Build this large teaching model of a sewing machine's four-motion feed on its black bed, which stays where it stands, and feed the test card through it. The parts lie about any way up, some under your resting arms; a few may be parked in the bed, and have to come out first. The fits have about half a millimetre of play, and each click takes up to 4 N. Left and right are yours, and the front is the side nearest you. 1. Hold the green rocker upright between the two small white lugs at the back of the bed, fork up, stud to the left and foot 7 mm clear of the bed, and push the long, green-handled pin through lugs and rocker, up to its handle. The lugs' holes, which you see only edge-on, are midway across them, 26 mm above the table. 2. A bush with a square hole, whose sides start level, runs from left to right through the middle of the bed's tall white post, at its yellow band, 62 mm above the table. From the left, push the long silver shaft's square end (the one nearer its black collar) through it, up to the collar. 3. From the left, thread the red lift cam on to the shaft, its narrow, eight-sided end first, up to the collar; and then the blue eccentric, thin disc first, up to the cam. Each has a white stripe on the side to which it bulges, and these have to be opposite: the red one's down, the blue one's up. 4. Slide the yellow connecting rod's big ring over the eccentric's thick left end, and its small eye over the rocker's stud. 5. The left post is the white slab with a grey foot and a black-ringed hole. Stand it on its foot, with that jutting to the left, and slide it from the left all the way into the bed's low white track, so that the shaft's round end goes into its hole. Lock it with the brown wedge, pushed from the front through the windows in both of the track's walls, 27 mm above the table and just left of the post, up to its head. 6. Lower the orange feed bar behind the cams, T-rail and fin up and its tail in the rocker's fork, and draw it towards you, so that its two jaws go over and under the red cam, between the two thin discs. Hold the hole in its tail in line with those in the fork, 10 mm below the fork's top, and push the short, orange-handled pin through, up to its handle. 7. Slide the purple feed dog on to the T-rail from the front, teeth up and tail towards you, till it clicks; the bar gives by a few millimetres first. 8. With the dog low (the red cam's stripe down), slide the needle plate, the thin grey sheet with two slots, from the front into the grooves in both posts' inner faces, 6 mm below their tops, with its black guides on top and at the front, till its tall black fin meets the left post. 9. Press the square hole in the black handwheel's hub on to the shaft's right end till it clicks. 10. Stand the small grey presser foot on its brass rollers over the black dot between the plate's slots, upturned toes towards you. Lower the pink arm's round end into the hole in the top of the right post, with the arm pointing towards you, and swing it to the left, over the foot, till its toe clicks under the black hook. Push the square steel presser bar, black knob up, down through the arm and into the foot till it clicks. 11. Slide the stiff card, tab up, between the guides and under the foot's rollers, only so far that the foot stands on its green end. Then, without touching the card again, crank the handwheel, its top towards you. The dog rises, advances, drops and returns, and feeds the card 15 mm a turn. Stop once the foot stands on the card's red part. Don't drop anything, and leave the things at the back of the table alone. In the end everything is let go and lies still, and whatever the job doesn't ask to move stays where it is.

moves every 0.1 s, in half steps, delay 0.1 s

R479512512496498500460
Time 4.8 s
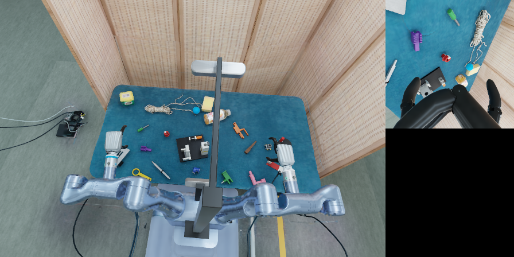C562 R603767362429555544507444583094e626705283 L412768380552570549500443582096e390707300

R458522525490494503460
R431534539484490507462
R421540548482490505480
R410546551480488505494
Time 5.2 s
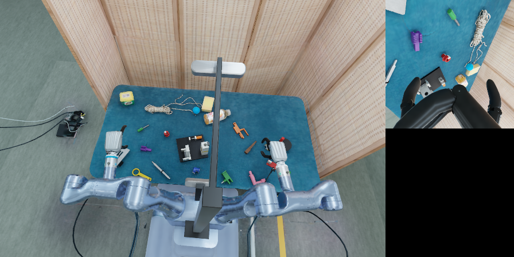C562 R593772368426557536505451587036e625707288 L412768380552570549500443582096e390707300

R408546553481488507500
R406546553479488508500
R406546551479488508500
R406546551479488508500
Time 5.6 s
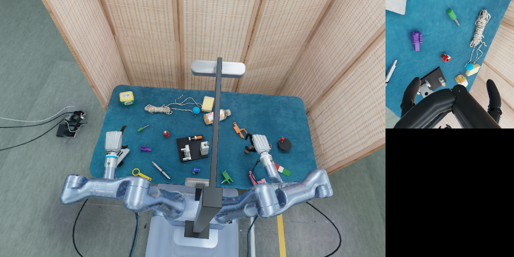C562 R572783380421558519498466594032e621711303 L412768380552570549500443582096e390707300

R408548553480488505500
R408546553480488505500
R406548551479486508500
R406548551479486508500
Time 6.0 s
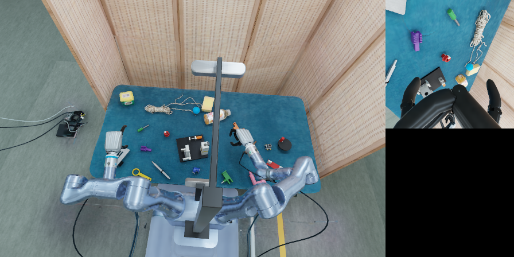C562 R556792389418557506492479597032e614715315 L412768380552570549500443582096e390707300

R406546551480488505500
R405546547480488505500
R409546543482488505500
R422544532486490503500
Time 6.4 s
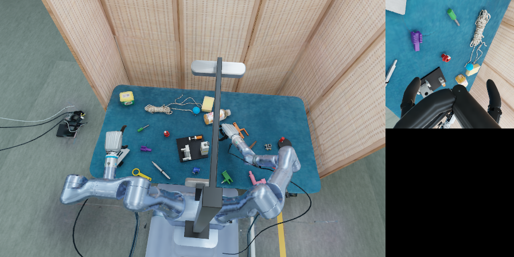C562 R538802400416553491485492599032e601719327 L412768380552570549500443582096e390707300

R431542521488492503500
R447540510492494503500
R458536503496496500500
R472526498
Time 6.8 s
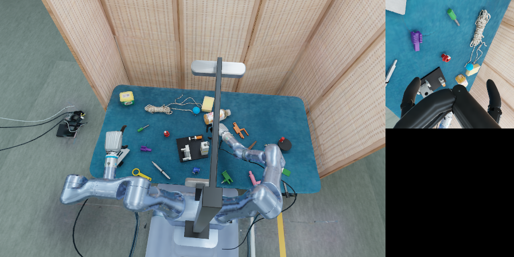C562 R526810405415551484481499598032e590725332 L412768380552570549500443582096e390707300

R480516498
R492510499
R496502498
hold
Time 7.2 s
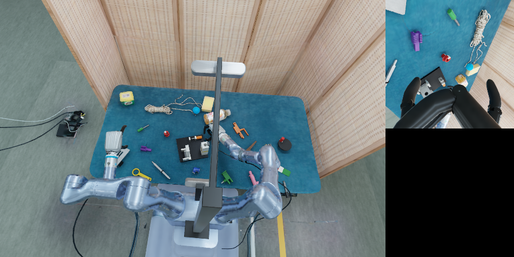C562 R523813404415551483480499598032e586728332 L412768380552570549500443582096e390707300

hold
hold
hold
R494502500
R488506501
